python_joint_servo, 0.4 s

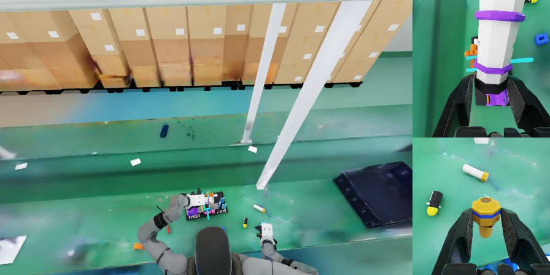R joints 79 -87 -16 -46 69 -22 -45, 161 -297 124, 72 -30 -62, -22 -95 20, 29. L joints -81 64 -46 -25 -35 57 -54, 297 45 234, 30 -54 -79, -94 -3 -34, 36. Camera -47 25 1129, 66 -4 -75, -7 -100 -1
right.servo_j([1.379, -1.527, -0.282, -0.802, 1.209, -0.381, -0.781])
right.gripper.move(0.029)
left.servo_j([-1.422, 1.119, -0.800, -0.428, -0.610, 1.001, -0.937])
left.gripper.move(0.036)

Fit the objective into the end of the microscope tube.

right.servo_j([1.089, -1.408, 0.097, -0.945, 0.975, -0.582, -0.974])
right.gripper.move(0.000)
left.servo_j([-1.464, 1.068, -0.825, -0.428, -0.593, 1.059, -0.914])
left.gripper.move(0.000)
